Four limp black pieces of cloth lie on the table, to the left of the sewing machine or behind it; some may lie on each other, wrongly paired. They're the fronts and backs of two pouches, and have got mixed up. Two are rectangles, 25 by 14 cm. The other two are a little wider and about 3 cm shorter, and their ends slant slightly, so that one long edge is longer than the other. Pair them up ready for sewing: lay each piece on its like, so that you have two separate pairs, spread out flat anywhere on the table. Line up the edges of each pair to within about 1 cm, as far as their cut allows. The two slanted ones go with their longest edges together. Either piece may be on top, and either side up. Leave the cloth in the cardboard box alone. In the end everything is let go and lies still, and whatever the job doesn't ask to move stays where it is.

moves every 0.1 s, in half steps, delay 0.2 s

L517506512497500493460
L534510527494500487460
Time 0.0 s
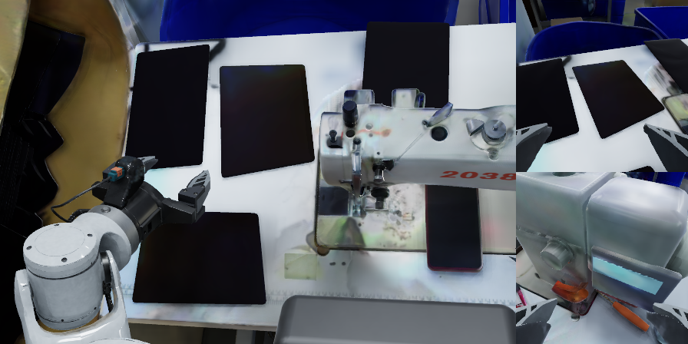C563 R602695307476558578595498531079e566673201 L430699349528559576594499466071e428683226

L553516544492502481460
L564520554490502478476
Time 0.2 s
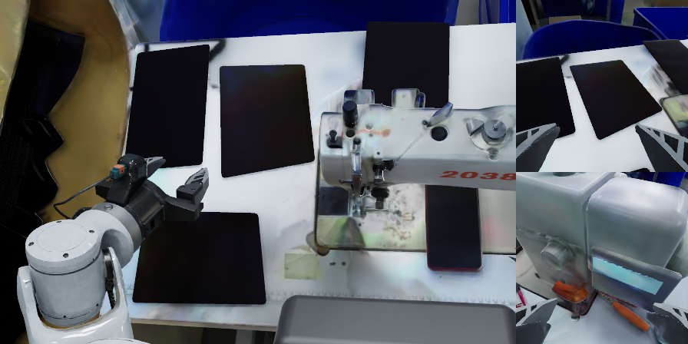C563 R602695307476558578595498531079e566673201 L432699351530559575594495467045e428685229

L575526568487504474488
L582530577486506470500
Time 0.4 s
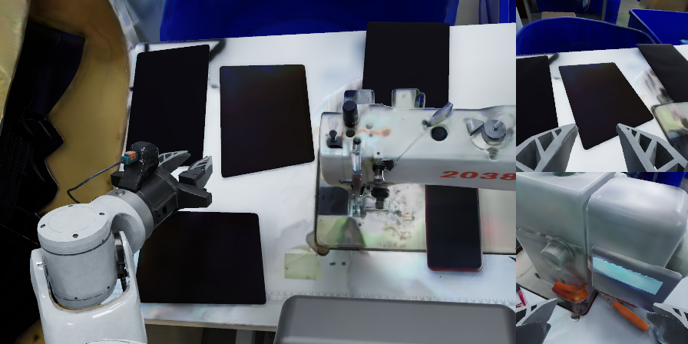C563 R602695307476558578595498531079e566673201 L441703358537560571593483466023e430688238

L586534585488510469500
L552520553488506482500
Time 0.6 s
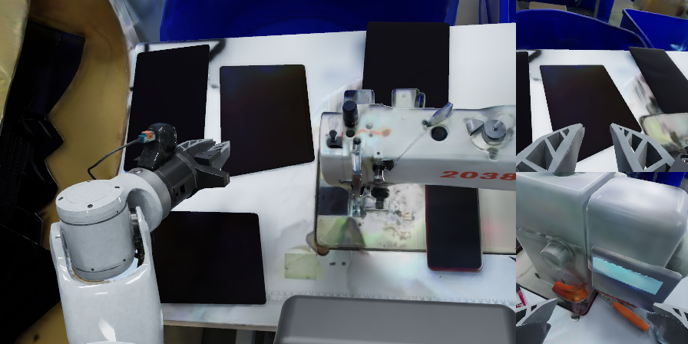C563 R602695307476558578595498531079e566673201 L447705364543559569590474466021e431690245

L554520554483504483500e392468561
L571534569473506483500e390460596
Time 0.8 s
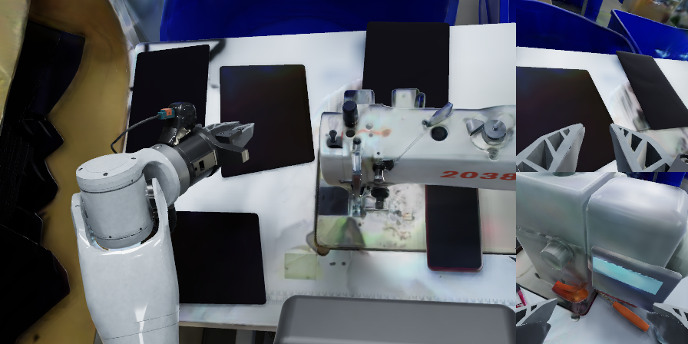C563 R602695307476558578595498531079e566673201 L455707371551556565586464464021e428690252

L596554587465510479500e431460637
L603560594458508483500e462452661
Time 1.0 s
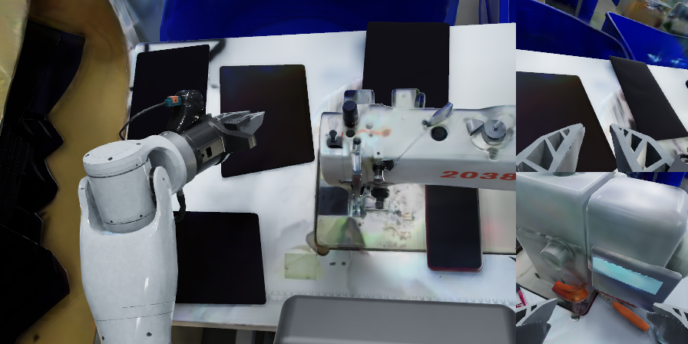C563 R602695307476558578595498531079e566673201 L459708376555556562584458465021e423688259

L594550589460506491500
L587536571463506502500
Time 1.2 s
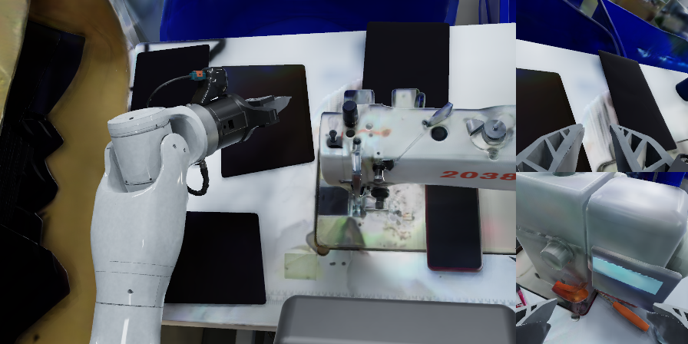C563 R602695307476558578595498531079e566673201 L471714385561560551578445470021e419683273

L587528558462504507500
L568522540468504515500
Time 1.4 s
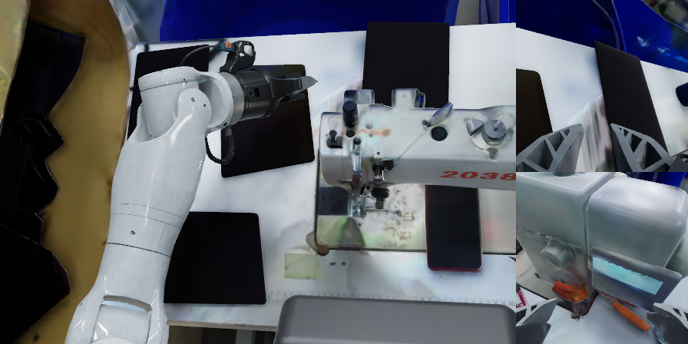C563 R602695307476558578595498531079e566673201 L480718392563566541577440477021e420677289

L555516527472502520500
L537514517481502518500
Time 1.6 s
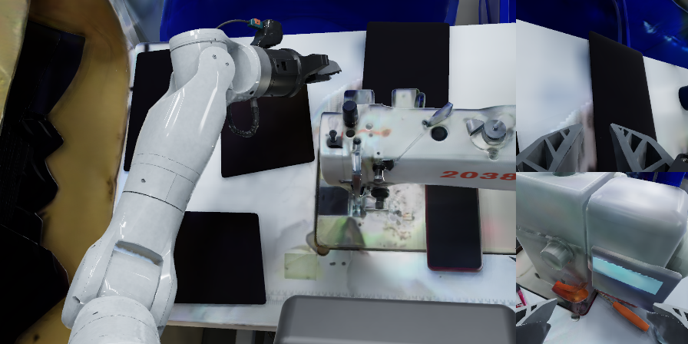C563 R602695307476558578595498531079e566673201 L490721397560574530580442486021e425669303

L529510510487502513500
L509510505493500508500
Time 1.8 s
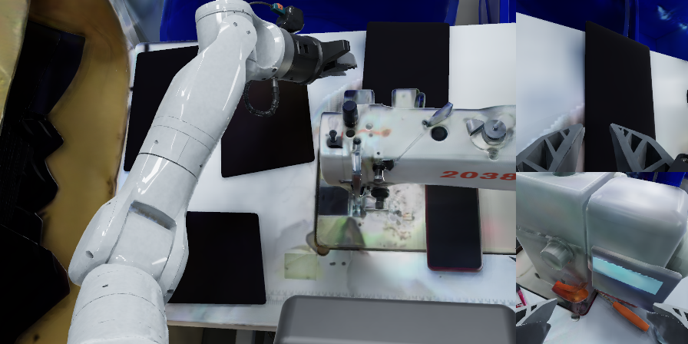C563 R602695307476558578595498531079e566673201 L493722398557578525582444488021e428665307

L502502503
hold
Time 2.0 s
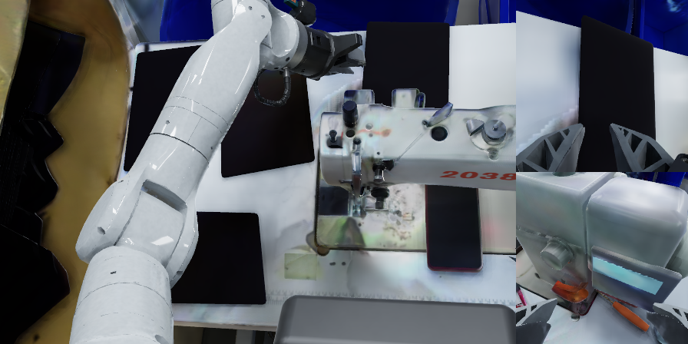C563 R602695307476558578595498531079e566673201 L495723399555581523584446489021e430663310

hold
hold
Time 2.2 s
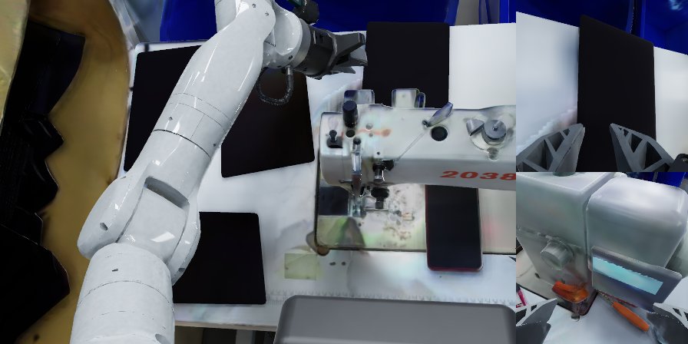C563 R602695307476558578595498531079e566673201 L494724399554581523584447489021e431662311

L498516501498502507500
L501532502494502512500
L511536501496502508500
L514536504e519480518
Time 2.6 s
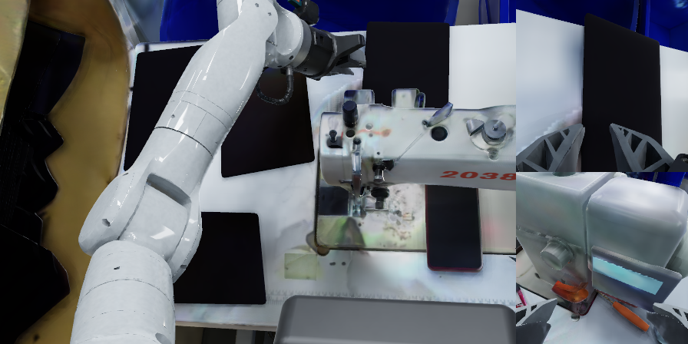C563 R602695307476558578595498531079e566673201 L495727399551584521586450490021e434661312

L508532504e514478517
L502528503
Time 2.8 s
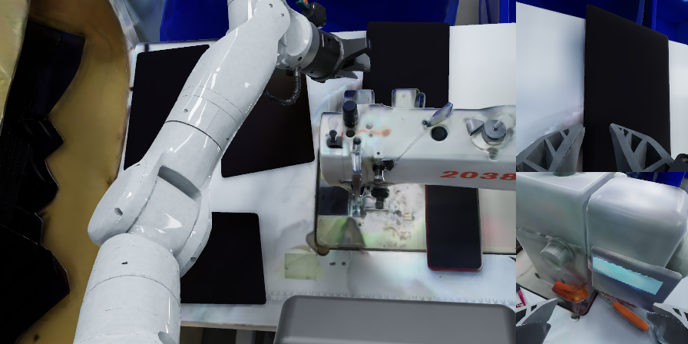C563 R602695307476558578595498531079e566673201 L497730399551583521586450490021e435660314

L504514502500502503479
L503504500498500501479
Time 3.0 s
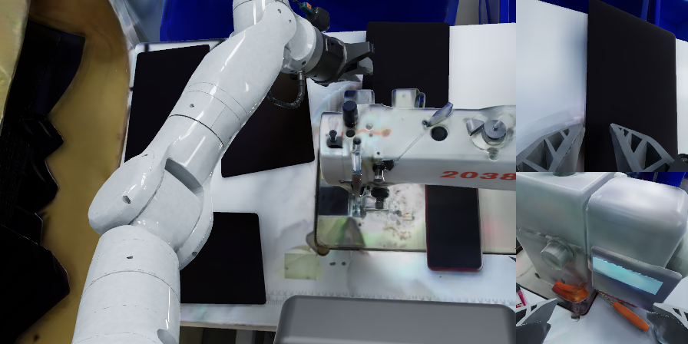C563 R602695307476558578595498531079e566673201 L497733400550584521587451490021e436658315

L500500500500500500492
L500500500500500500492
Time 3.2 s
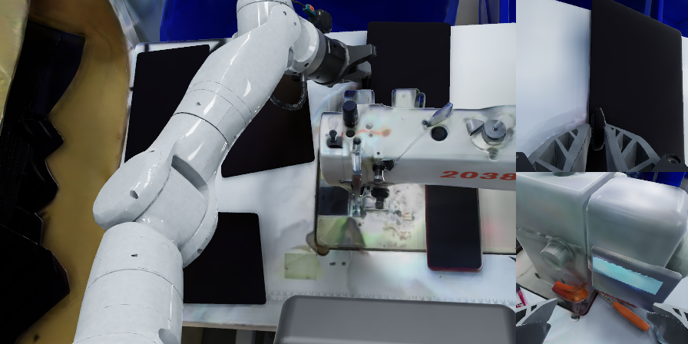C563 R602695307476558578595498531079e566673201 L497733400550584520587452490009e437658315

L500500500500500500492
hold
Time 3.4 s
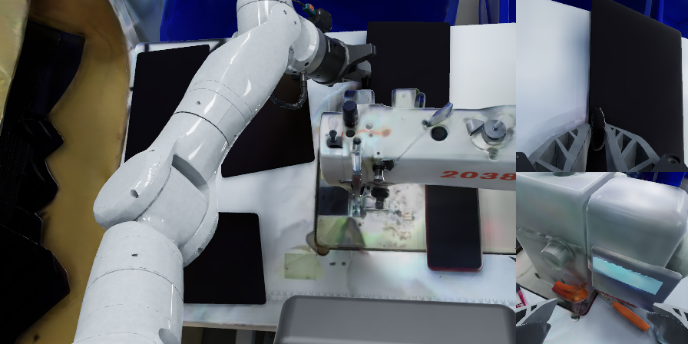C563 R602695307476558578595498531079e566673201 L497733400550584520587452489009e437658315

L497480500
L494460499
L484448503501500502492
L473446504501500504492
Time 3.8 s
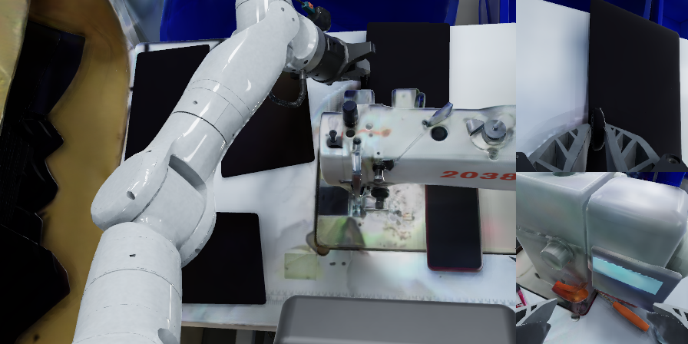C563 R602695307476558578595498531079e566673201 L495728400549585520587452490009e434658315

L467460506502500506492e464474506
L468474508502500506492e466468509
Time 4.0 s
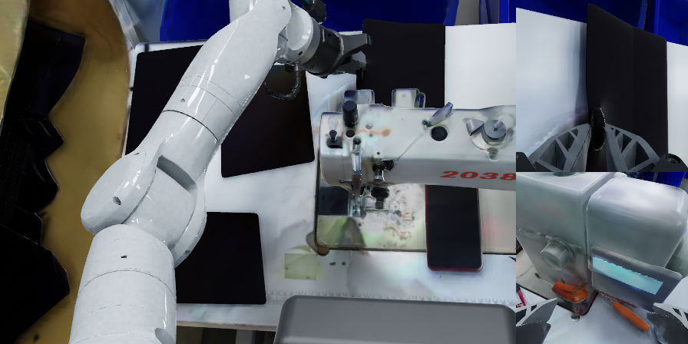C563 R602695307476558578595498531079e566673201 L493725400547586520588454490009e432657315

L474492506501502507492
L494498502
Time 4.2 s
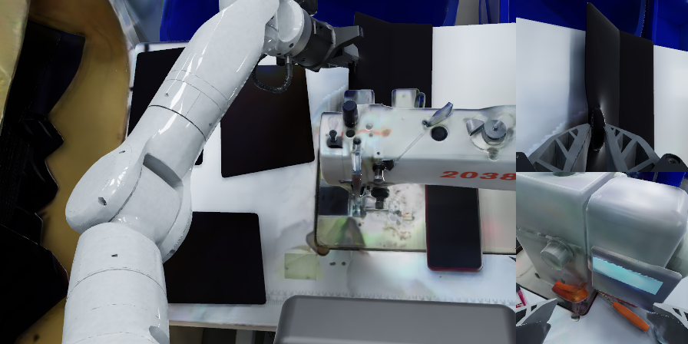C563 R602695307476558578595498531079e566673201 L489721401546587521589455490009e429654315

hold
hold
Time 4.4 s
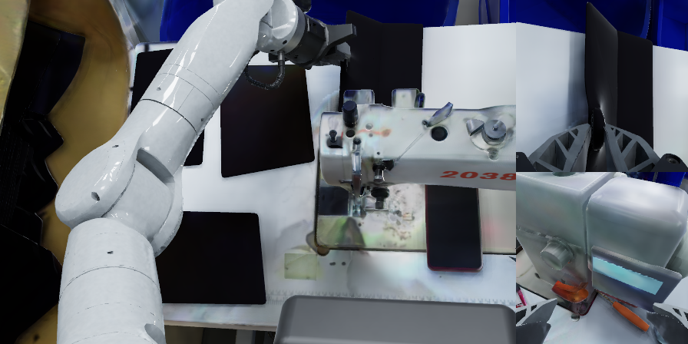C563 R602695307476558578595498531079e566673201 L489721401545587520589456490009e428653316

hold
hold
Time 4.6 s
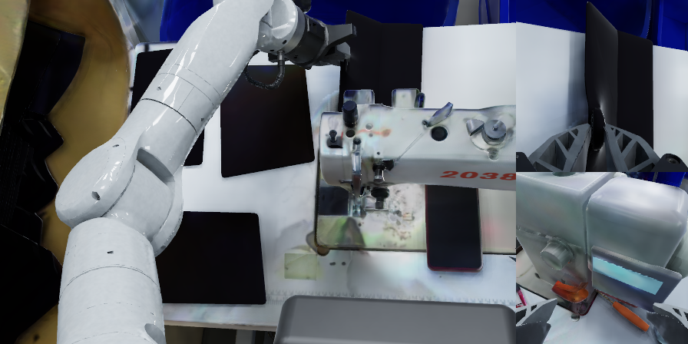C563 R602695307476558578595498531079e566673201 L489721401545587520589456490009e428653316

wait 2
L483500501502500509492
L467502503503500516492
L450504504505498522492
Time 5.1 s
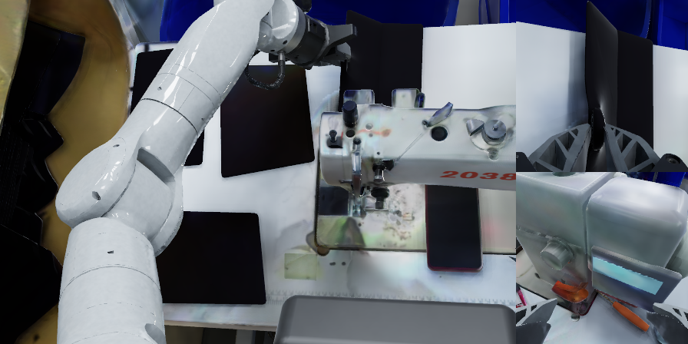C563 R602695307476558578595498531079e566673201 L487722401541589521591460489009e428653316

L438510503504498527492e478478505
L429514501503498533492e478474505
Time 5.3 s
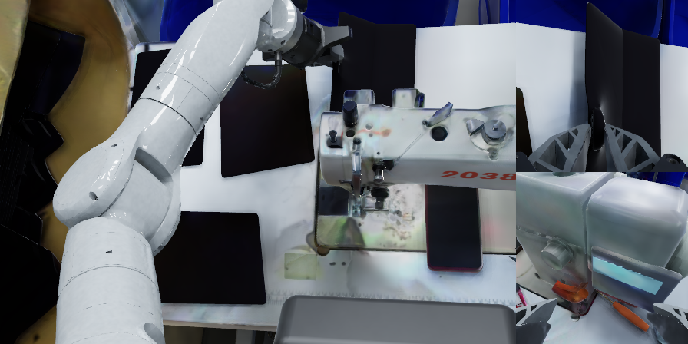C563 R602695307476558578595498531079e566673201 L481723401534592522594468490009e426652316

L413518500504498540492
L411510497504496537492
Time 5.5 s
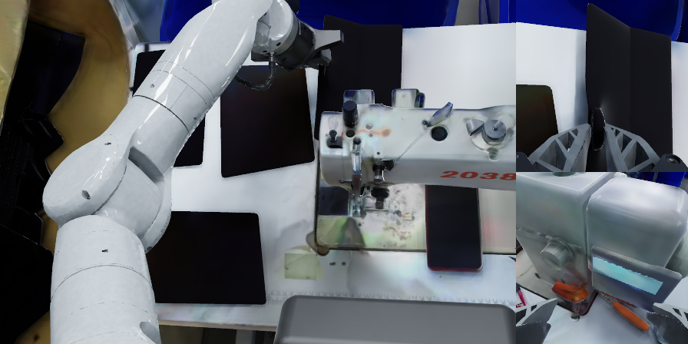C563 R602695307476558578595498531079e566673201 L473725401520595524598481490009e424650316

L407502495504496537492
L407492495503496539492
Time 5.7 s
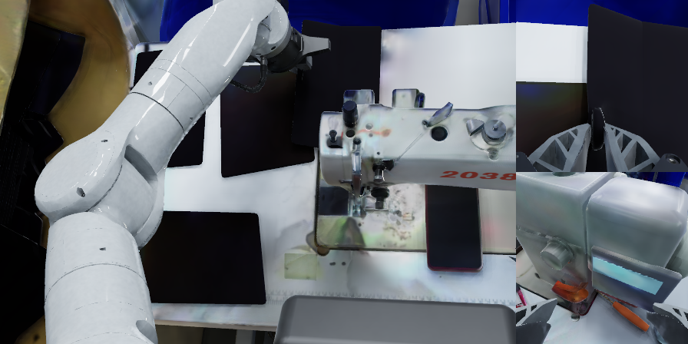C563 R602695307476558578595498531079e566673201 L463726401506597525600496492009e422649316

L408488494503496539492e481476502
L408490494504496537492e480476501
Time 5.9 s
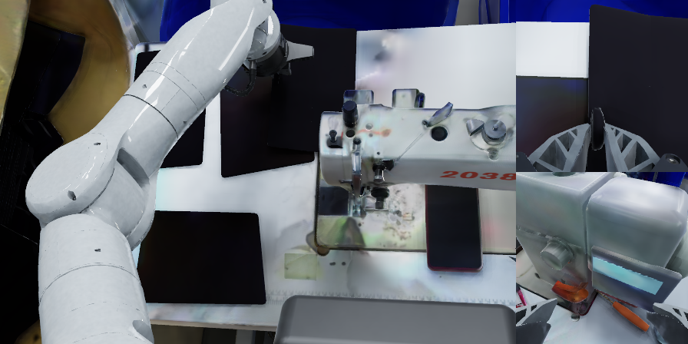C563 R602695307476558578595498531079e566673201 L455725401495596526600507493009e421648316

L401494495503496539492
L404500492500496536492
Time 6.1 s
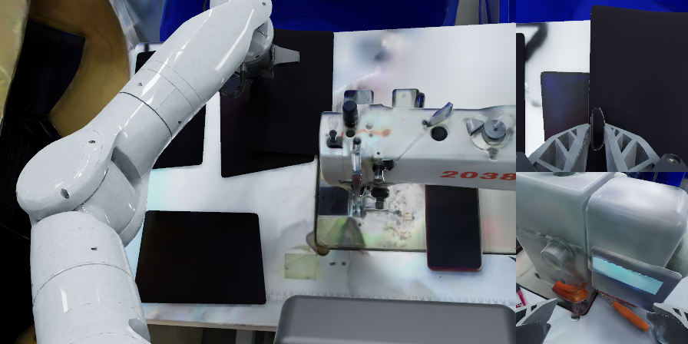C563 R602695307476558578595498531079e566673201 L445724400481594527598521495009e419646316

L404500492502496534492
L398502492501494533492
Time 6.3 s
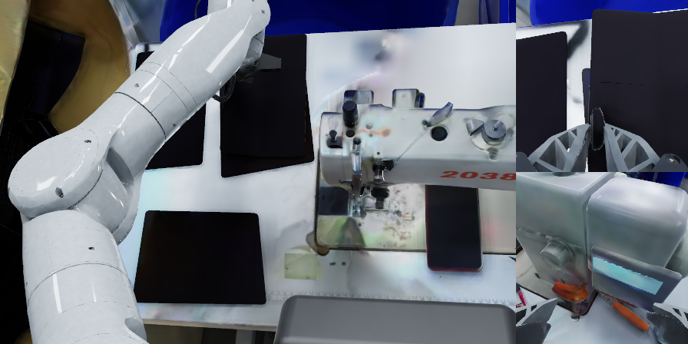C563 R602695307476558578595498531079e566673201 L436724399469591527594534496009e418646315

L400506490499496531492e489488499
L402512489498496527492e489490499
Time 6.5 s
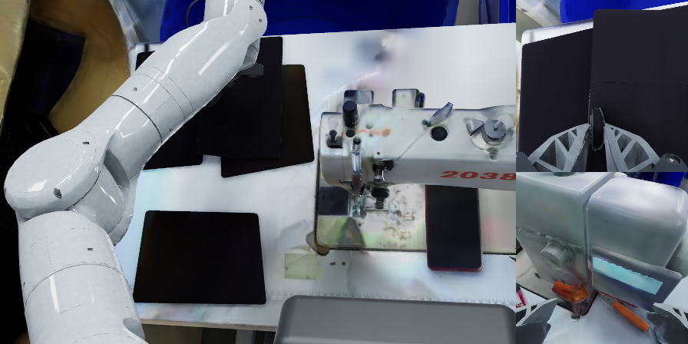C563 R602695307476558578595498531079e566673201 L425723399457586528589545498009e417645315

L400512493500496526492
L412520496501496520492
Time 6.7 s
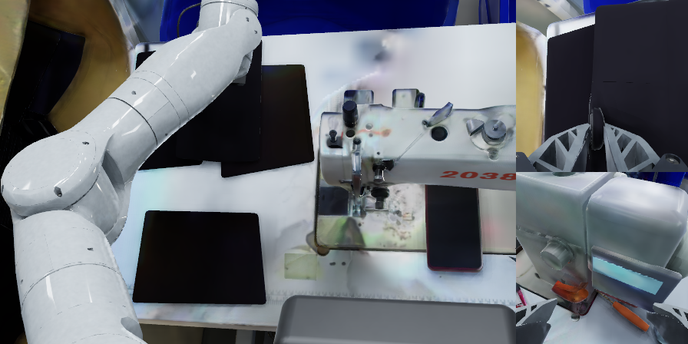C563 R602695307476558578595498531079e566673201 L415725398448581527584554499009e416645315

L423528493498498514492
L437526492499498508492
